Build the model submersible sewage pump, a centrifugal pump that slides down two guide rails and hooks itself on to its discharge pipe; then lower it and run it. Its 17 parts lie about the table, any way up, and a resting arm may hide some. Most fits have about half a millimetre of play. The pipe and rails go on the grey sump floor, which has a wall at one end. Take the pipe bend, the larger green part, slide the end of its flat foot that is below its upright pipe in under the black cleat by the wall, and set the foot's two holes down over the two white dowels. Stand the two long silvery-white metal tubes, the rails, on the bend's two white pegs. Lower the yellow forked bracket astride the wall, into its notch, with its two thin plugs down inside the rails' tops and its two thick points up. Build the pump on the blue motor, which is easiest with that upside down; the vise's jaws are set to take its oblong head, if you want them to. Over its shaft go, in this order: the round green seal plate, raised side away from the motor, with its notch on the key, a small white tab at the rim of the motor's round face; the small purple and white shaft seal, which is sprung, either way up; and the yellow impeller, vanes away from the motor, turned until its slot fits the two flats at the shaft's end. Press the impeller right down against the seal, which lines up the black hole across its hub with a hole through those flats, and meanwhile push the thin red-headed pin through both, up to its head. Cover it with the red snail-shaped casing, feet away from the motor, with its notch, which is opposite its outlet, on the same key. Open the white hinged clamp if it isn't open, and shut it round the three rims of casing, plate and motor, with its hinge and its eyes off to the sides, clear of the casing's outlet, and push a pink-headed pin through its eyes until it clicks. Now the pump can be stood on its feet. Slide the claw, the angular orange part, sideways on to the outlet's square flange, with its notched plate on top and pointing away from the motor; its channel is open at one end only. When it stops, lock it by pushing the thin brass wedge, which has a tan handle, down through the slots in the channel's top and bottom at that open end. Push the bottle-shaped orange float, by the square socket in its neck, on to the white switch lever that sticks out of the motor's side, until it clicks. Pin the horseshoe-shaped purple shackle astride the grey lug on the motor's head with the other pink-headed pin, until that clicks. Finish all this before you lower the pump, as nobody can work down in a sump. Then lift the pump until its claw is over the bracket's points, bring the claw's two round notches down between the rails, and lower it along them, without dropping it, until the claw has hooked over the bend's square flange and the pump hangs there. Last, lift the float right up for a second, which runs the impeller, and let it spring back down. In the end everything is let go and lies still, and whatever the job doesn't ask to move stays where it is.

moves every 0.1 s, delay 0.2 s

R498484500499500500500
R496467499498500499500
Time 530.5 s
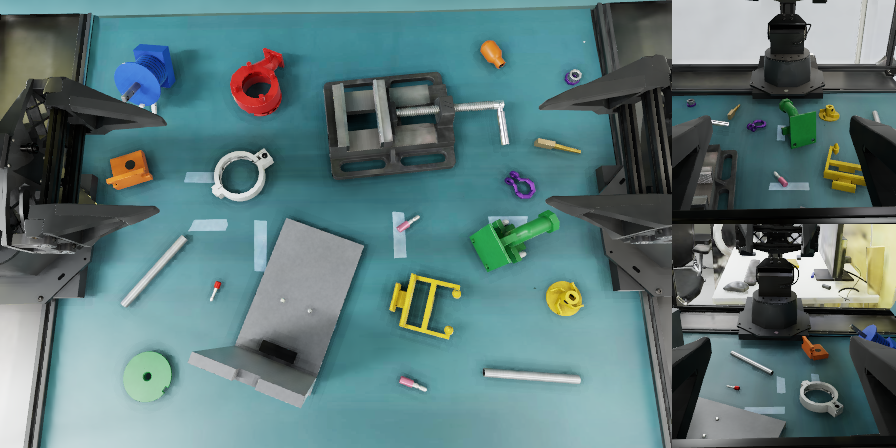C577 R542589285400493500500495600077 L460595285600501500500501400077

R483459496491498497494
R472461493484496495494
R464471488482495491490
R463475486483495490493
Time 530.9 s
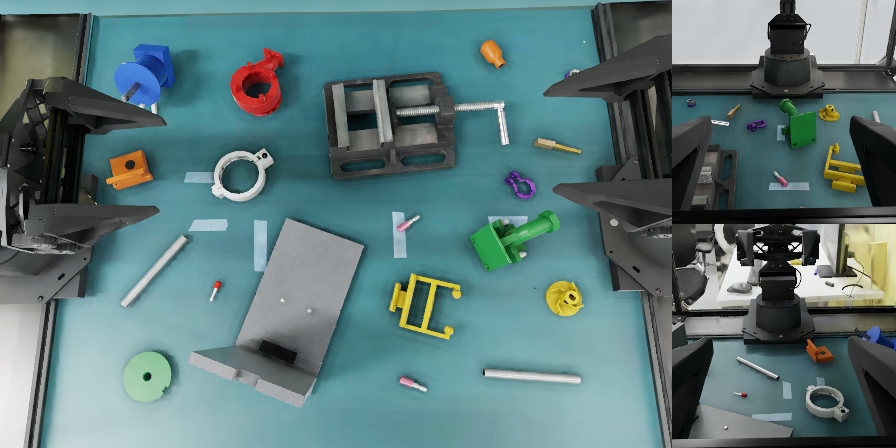C577 R539581285400497499499503600074 L460595285600501500500501400077

R475482489490496494500
R489486481489493495494
R498486472486491495494
R509498469483490492491
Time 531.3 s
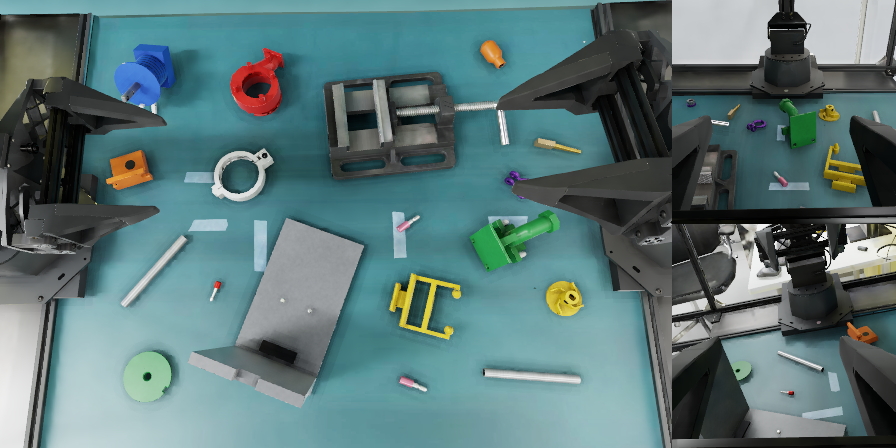C577 R529575282400507496497520598066 L460595285600501500500501400077

R517511473483491489494
R520522483484495487492
R519531489485499484494
R517536493487502483491
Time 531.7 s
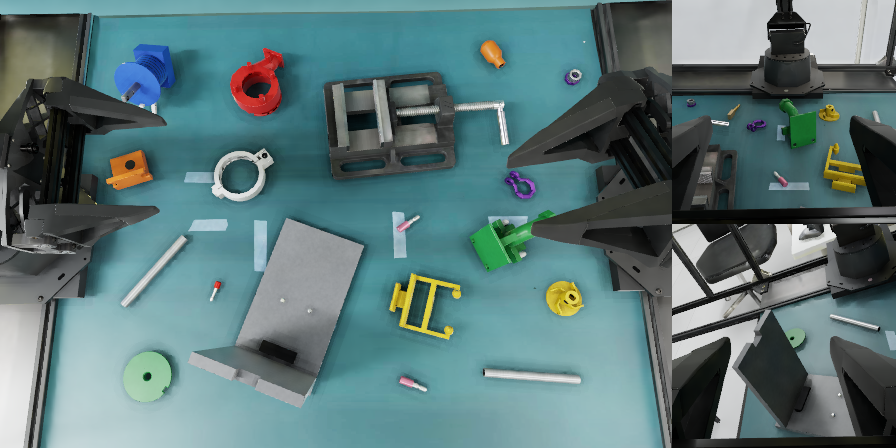C577 R532577272403517484492541591054 L460595285600501500500501400077

R515538495490502482494
R514537498492504482492
R512537501491505482495
R512537500493506482492
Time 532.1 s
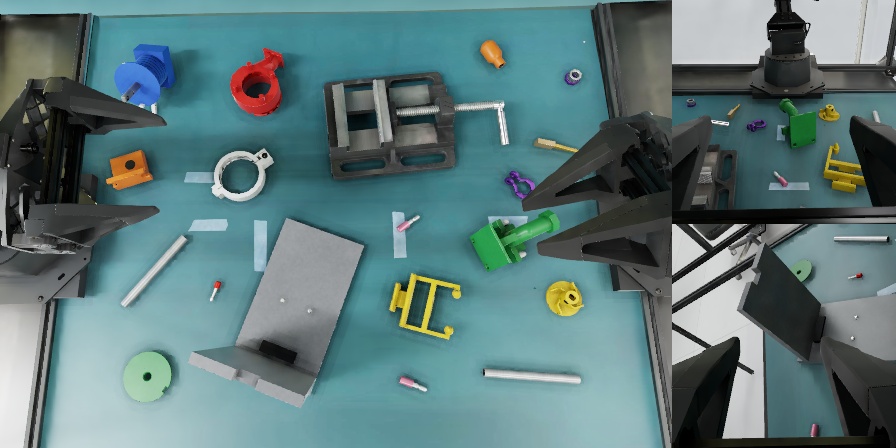C577 R537589270408535482506558581044 L460595285600501500500501400077

R512537500493507482494
R512538499494507481492
R512538499495507481495
R511538501496508480495
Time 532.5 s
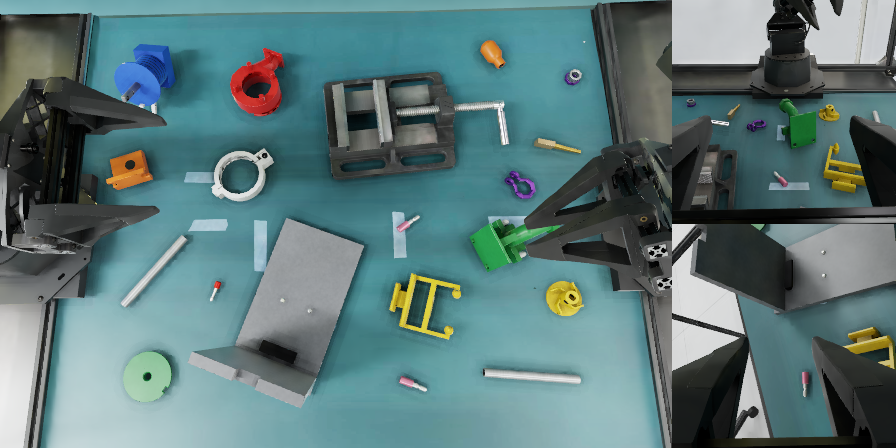C577 R541602270416553484527564572034 L460595285600501500500501400077

R512537500497509480500
R511536500499509480500
R511536500500509481500
R511535501502510481500
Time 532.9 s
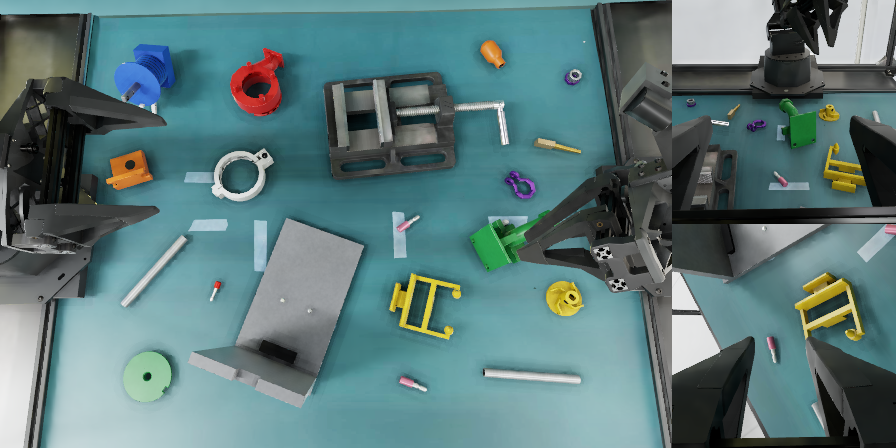C577 R545615271430571489550560563028 L460595285600501500500501400077

R511533501503510481500
R511532501505509481500
R509529501505510482500
R507526501507510483500
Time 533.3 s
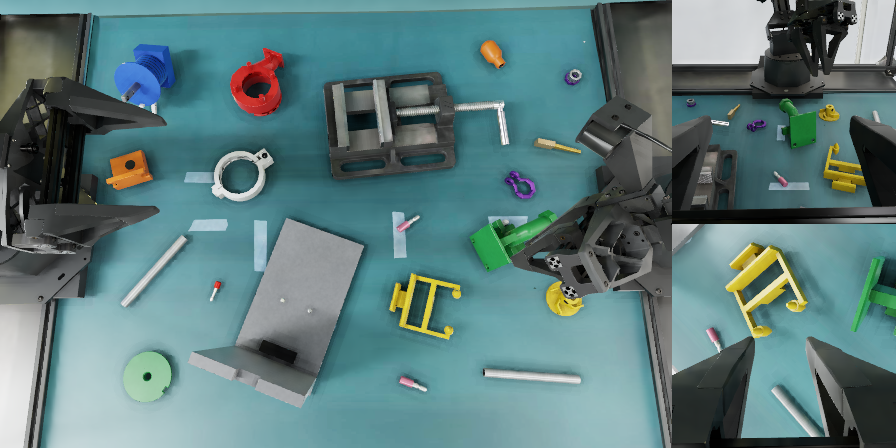C577 R550629271449586498572544554028 L460595285600501500500501400077

R506524500508510484500
R503514500506506490500
R501512500506505492500
R501512501506505492500
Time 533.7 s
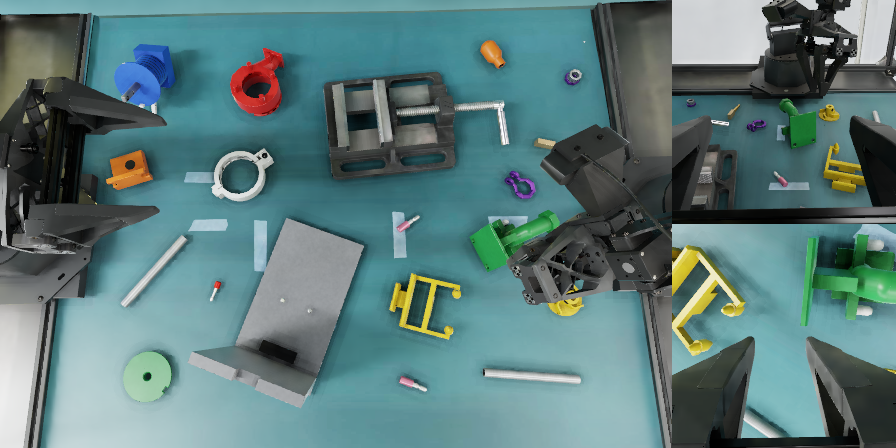C577 R553640271469595510586523546028 L460595285600501500500501400077

R501512501507505492500
R500507500505503495500
R499505500503501499500
R498504501
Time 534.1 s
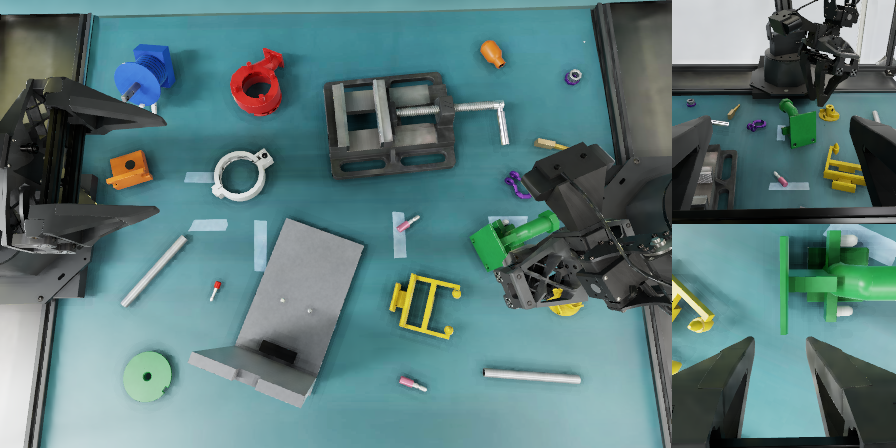C577 R554645272480596519591511540028 L460595285600501500500501400077

R497505501
R499506502
R500508503
R500508503
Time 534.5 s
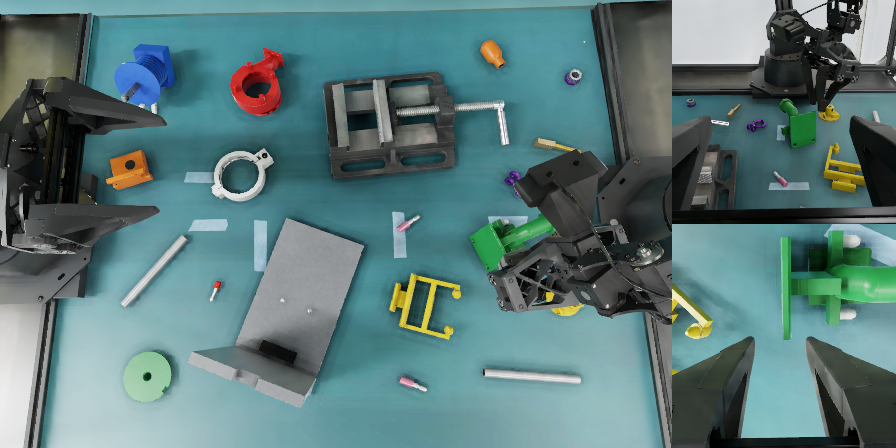C577 R553647271481596520591510540028 L460595285600501500500501400077

R500505503
R501502503
R501500503
R501500503
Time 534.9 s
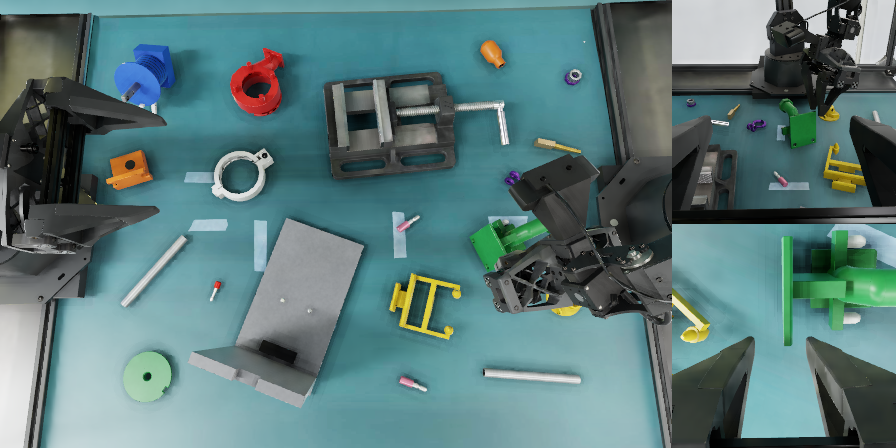C577 R553650271481596520591510541028 L460595285600501500500501400077

R502500502
R502499503
R500499502
R500499501
hold
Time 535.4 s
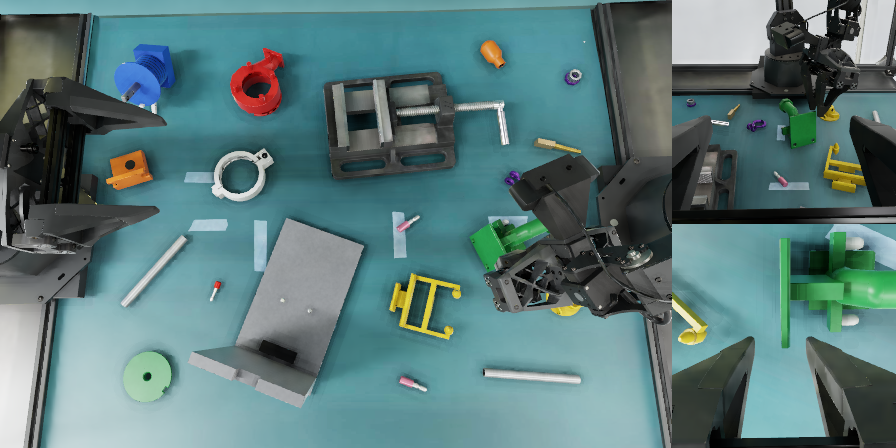C577 R553650272481596520591510541028 L460595285600501500500501400077

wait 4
R499508502499500500500
R498515503
R497518504499501501500
R498514504
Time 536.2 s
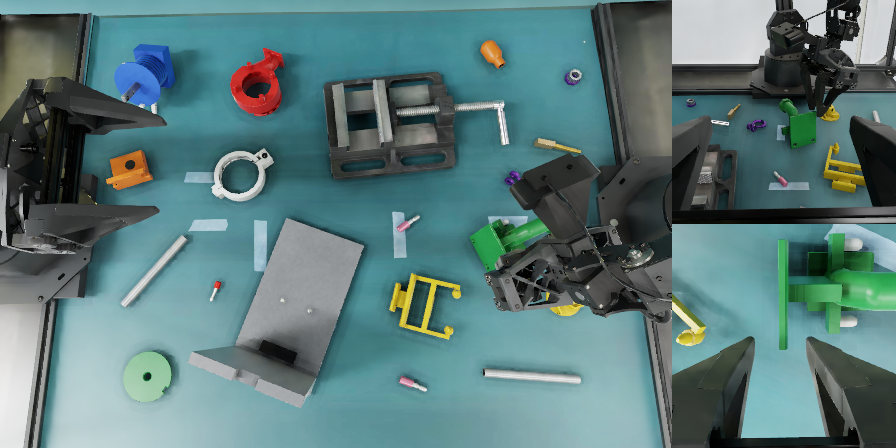C577 R554651272480596520591510541028 L460595285600501500500501400077

R499512503
R499511502
R499512502
R499511502
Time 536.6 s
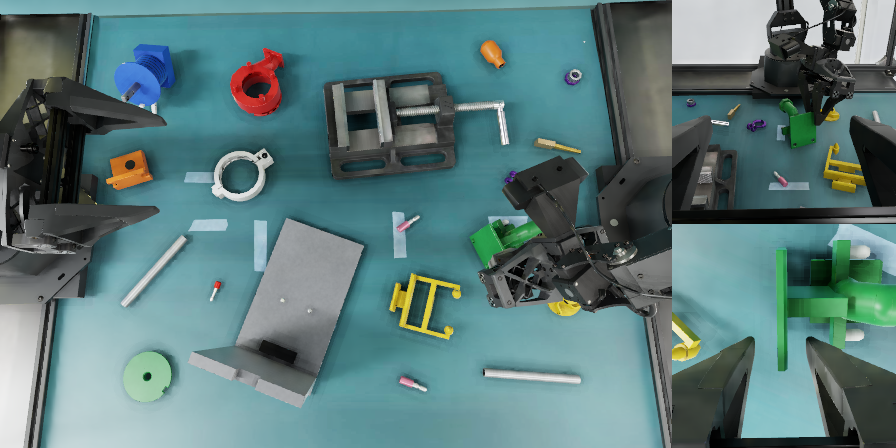C577 R553656273479596519591512540028 L460595285600501500500501400077

R500508502
R500508502
R499509502
R499509502
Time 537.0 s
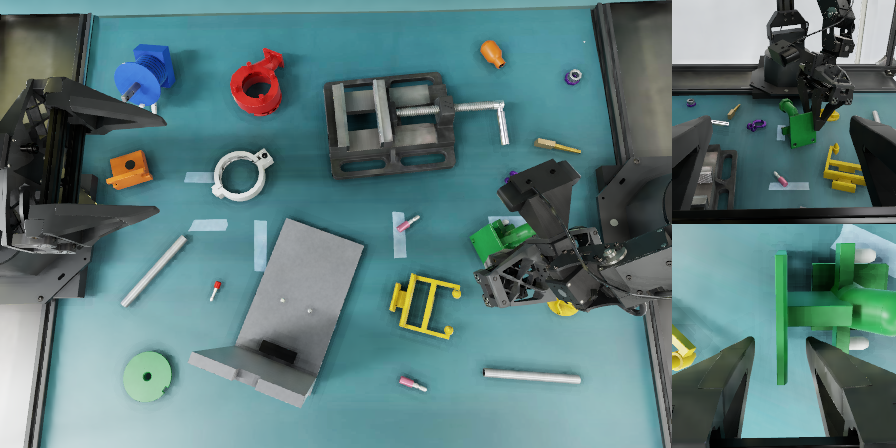C577 R552658273479596519591512540028 L460595285600501500500501400077

R500505502
R501503502
R500502502
R500502502
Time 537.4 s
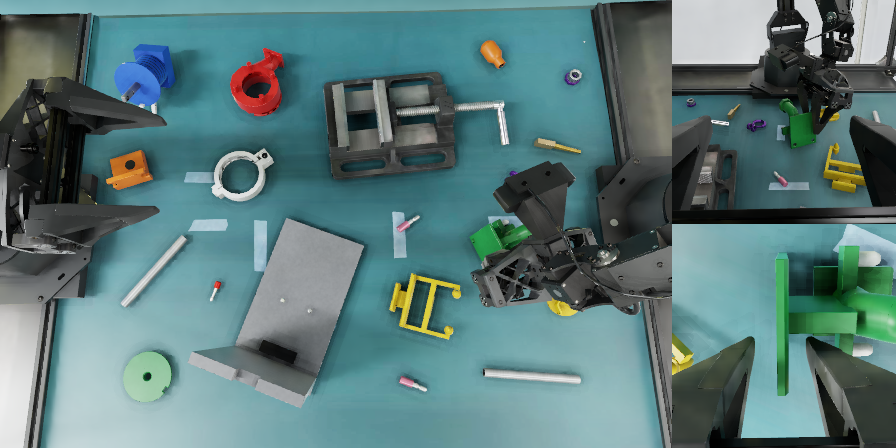C577 R552660273479596519591512540028 L460595285600501500500501400077

R501502501
R501502500
hold
hold
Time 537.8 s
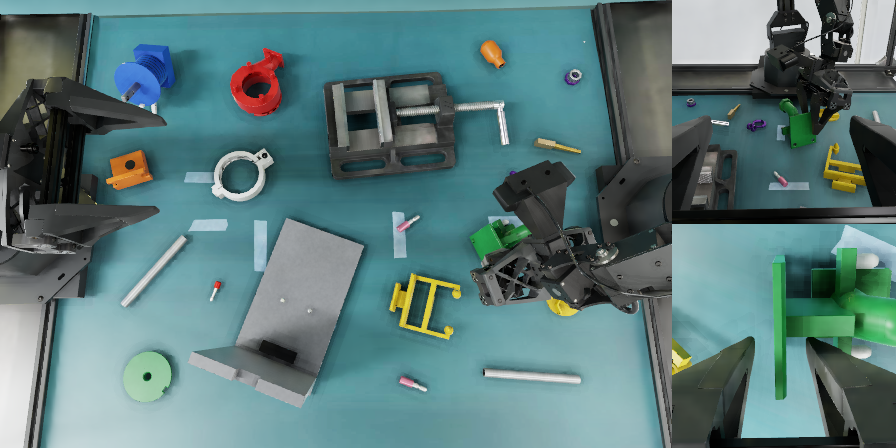C577 R552660274479596519591511540028 L460595285600501500500501400077

R500500501500500500472
R500500500500500500472
R500500500500500500485
hold
hold
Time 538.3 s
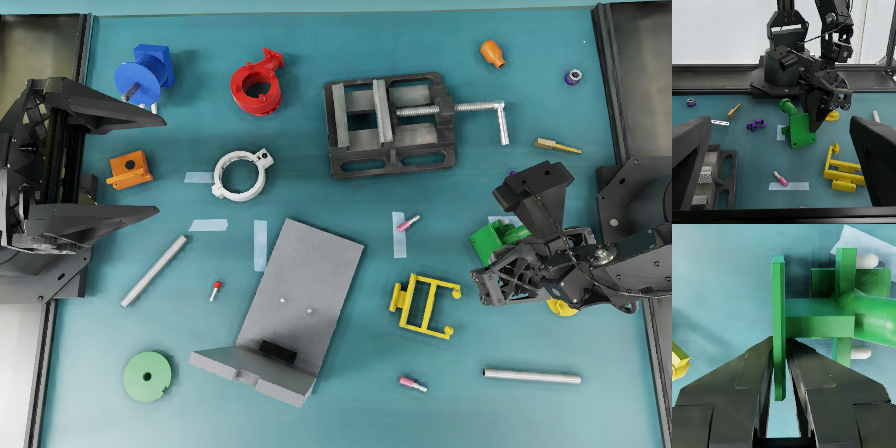C577 R552661274480596519591511540005 L460595285600501500500501400077

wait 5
R497488500501498500496 L501488501
R495475500503496499496 L503475502
R488471501507490500496 L509478506504498505500
R482473500510485500496 L514490509507496511500
R478476500511481500496 L516501511508496516500
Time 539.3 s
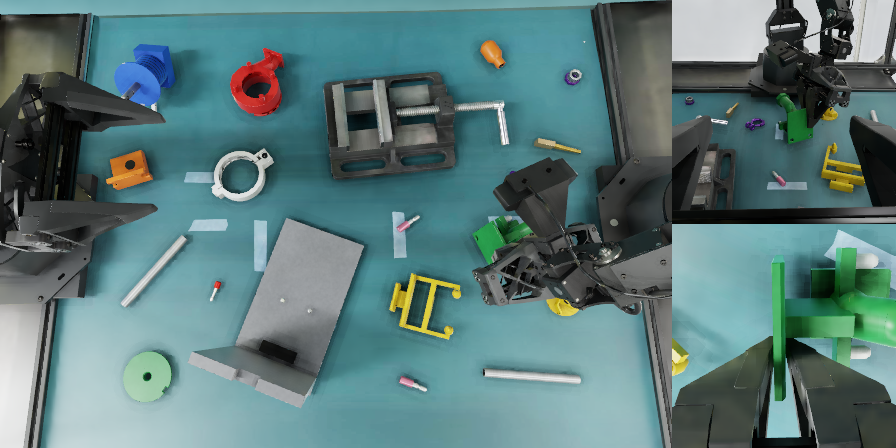C577 R553658274481596521590509542005 L460593285600503500500500400077

R477478499512480500496 L515505510508497517500
R476480499513480500496 L514506509508498518495
R476481498513480499496 L513507509508499518495
R476481498513480499496 L513507509507502519494
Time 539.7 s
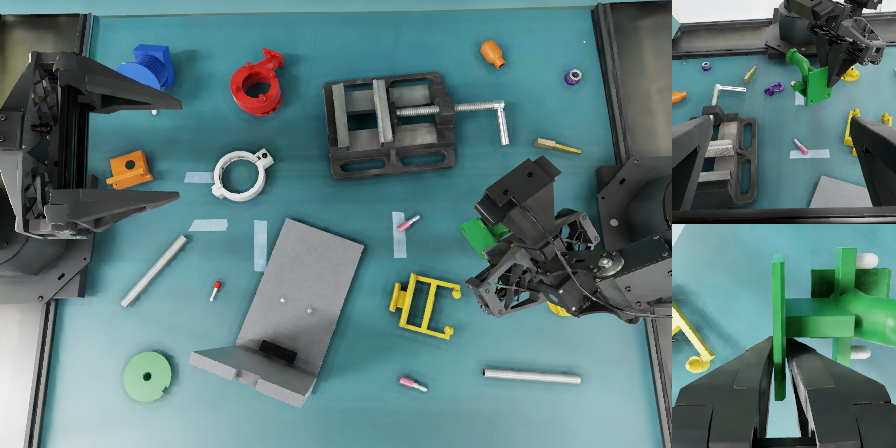C577 R547650276478593530579499561005 L465594288597523504502508400077

R475480499513480500496 L514508510505503519500
R475480499513480500496 L514508509501505519500
R474480499513480500496 L514509508499507519500
R474481498513480500496 L514509508497509518495
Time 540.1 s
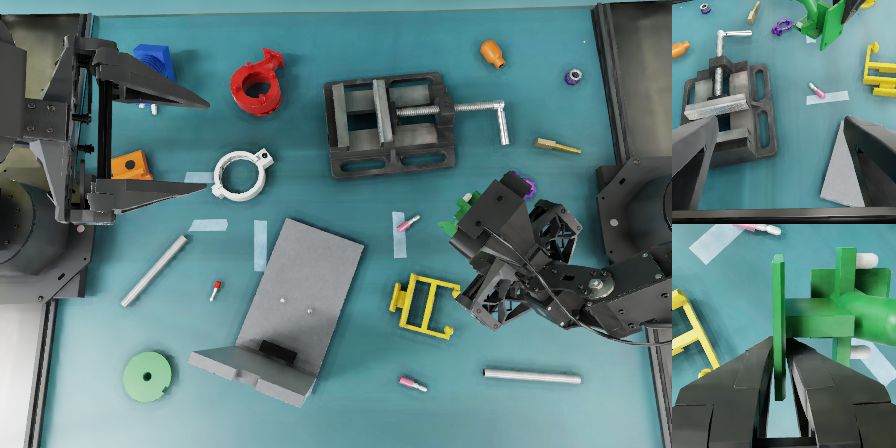C577 R540646276473588539563486576005 L469600291588547504495518402070

R474480498513480500496 L515508508495511516495
R475480497513480501496 L515508507493513514495
R475479498513480501496 L515507506491515511500
R474479497512480501496 L514506506489516508500
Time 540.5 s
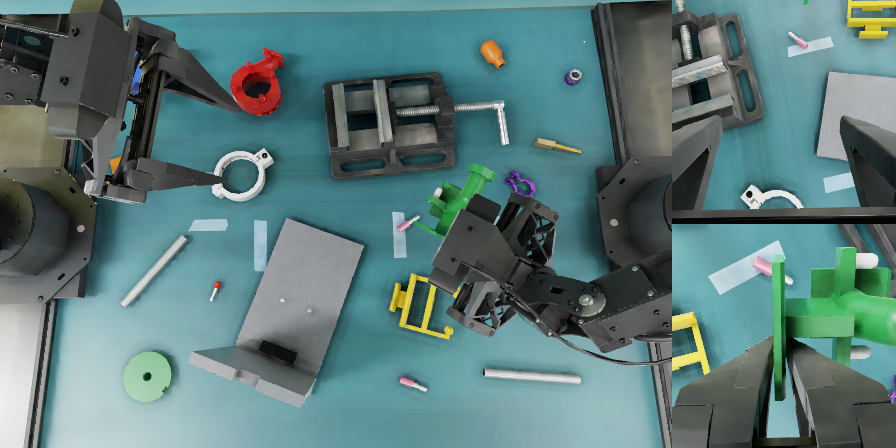C577 R533641277466583545543471586005 L473606294574567493479512403066

R473479497512481501496 L514505506487517505500
R473479498512481501496 L513504505486517502500
R473479499512481501496 L513502505485517499500
R473479499512481501496 L513501504484516496500
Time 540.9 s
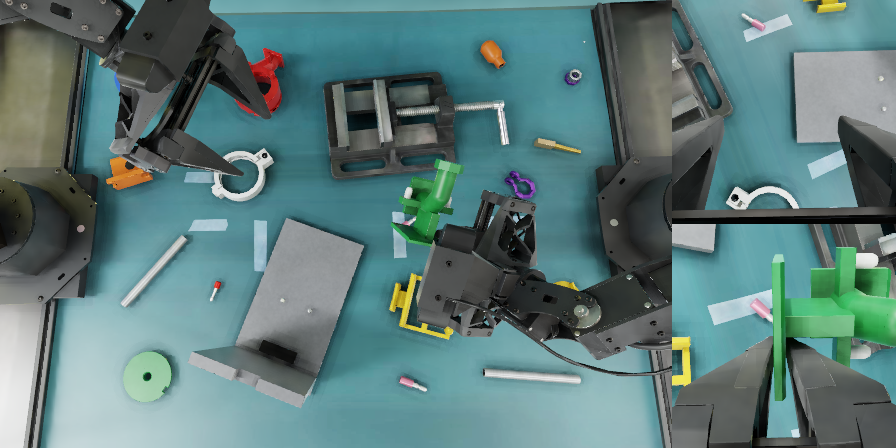C577 R526637277457576548521457588005 L477612296561573469459496409064

R473479500513481501496 L513500504483516494500
R473478501512481501496 L512499503483515492500
R473478502512481501496 L511498503483514490500
R473479502512482501496 L511497503483512488500
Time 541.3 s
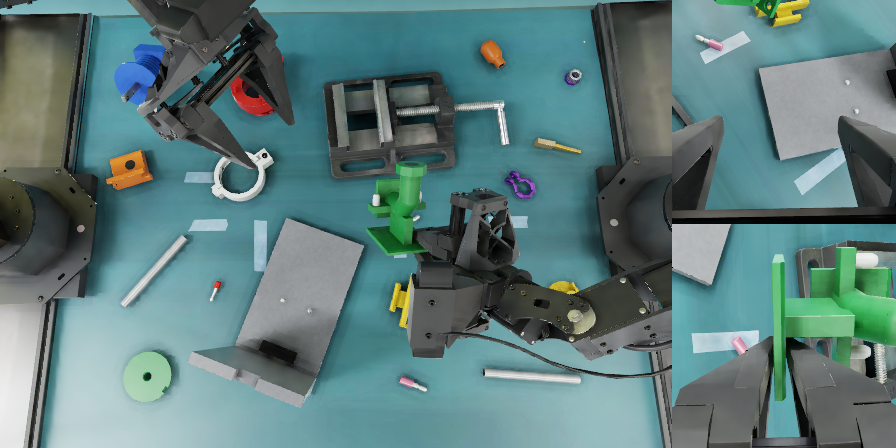C577 R519633277448570548499443582005 L481616298554564445442481421064

R472480502512482502496 L511496503483511486500
R473487504508487502496 L510496503484510485500
R473492507504493503496 L510496503484510484500
R480493505501497503496 L507492502489506488500
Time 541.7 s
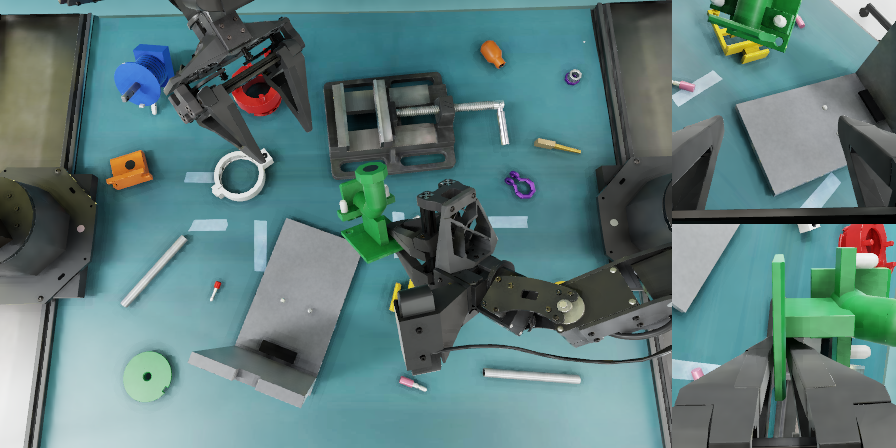C577 R511629278439565545480432570005 L484619299550544426428473436064

R488491502500499503496 L507492502489505488500
R492489498500499503496 L507492502488506484500
R494489498500499503496 L508494502486506481500
R494489498500499503496 L508494503486505481500
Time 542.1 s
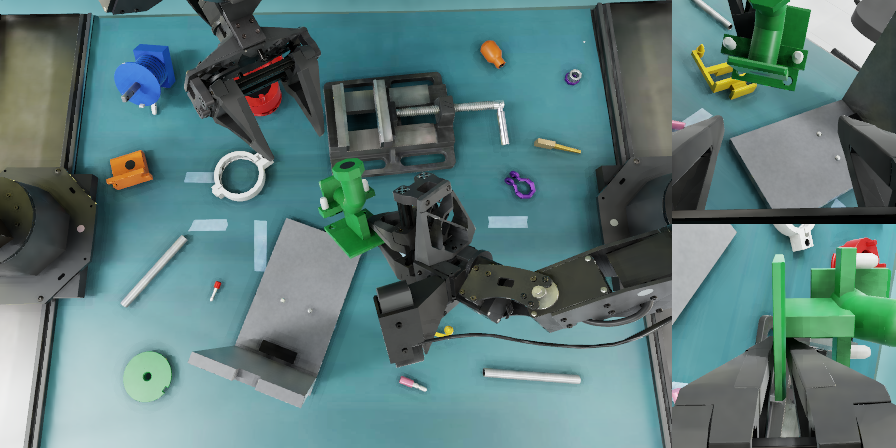C577 R507630280438564545477430568005 L487621300548526416420473446064

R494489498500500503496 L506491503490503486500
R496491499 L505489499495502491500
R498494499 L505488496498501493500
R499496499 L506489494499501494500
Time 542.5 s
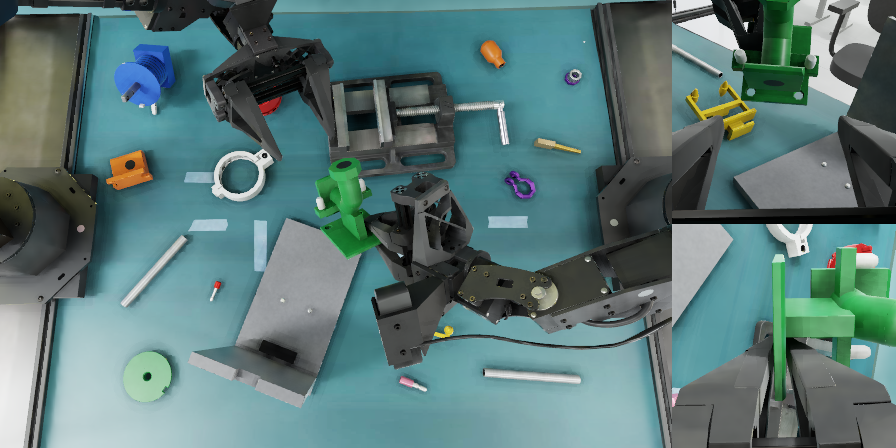C577 R506629279437563545477430568005 L489624300546506411414478454064

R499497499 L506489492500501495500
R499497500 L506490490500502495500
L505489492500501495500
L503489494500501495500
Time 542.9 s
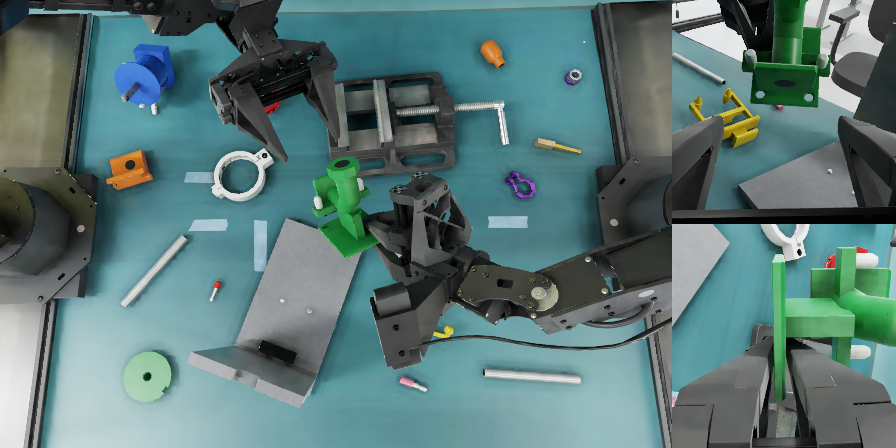C577 R505628279436563545478430568005 L491624300546504411414479454064

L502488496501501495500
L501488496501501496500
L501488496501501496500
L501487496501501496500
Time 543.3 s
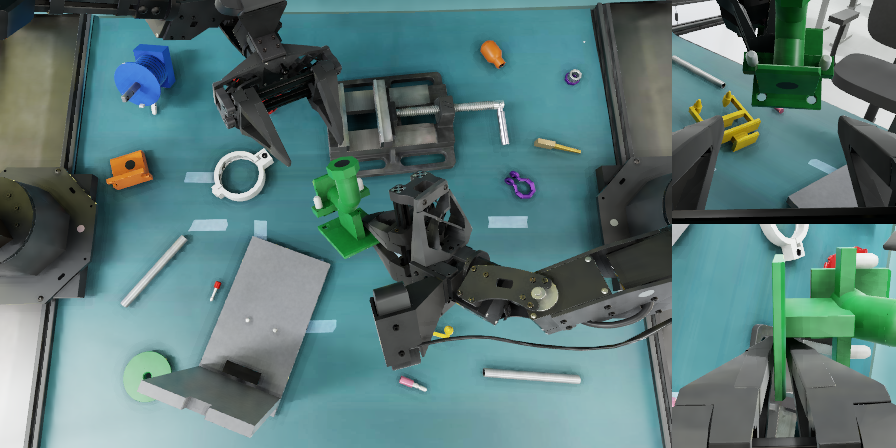C577 R505628279436563545478430568005 L491624299546503411414479454064

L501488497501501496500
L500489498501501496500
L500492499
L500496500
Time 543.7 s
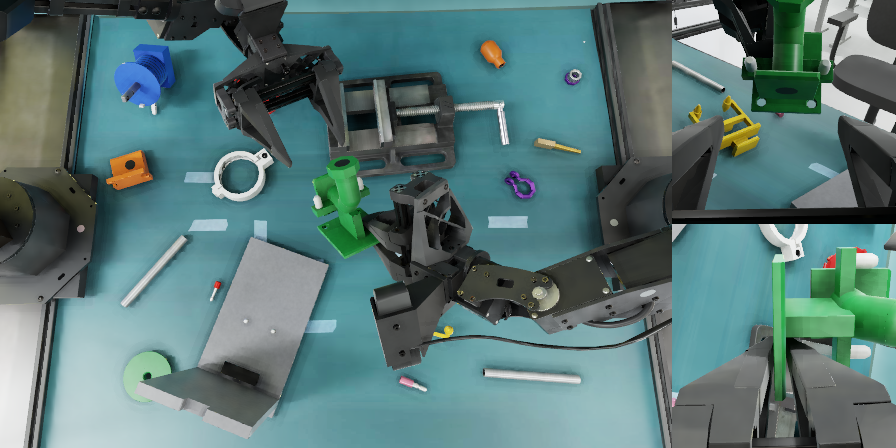C577 R505628279436563545478430568005 L492623298546502411413481455064

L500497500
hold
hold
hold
